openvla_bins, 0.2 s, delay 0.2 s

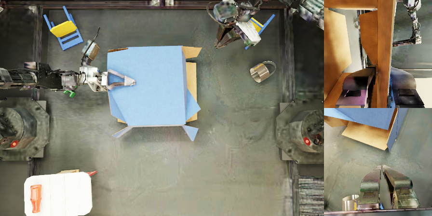R 169 -188 756, -47 50 73, -44 -85 30, 0. L -86 -73 717, 100 -1 -1, -1 -11 -99, 3. Camera 848, -1 -10 -99

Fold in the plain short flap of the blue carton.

111 126 142 145 133 125 0 128 128 128 128 128 128 0
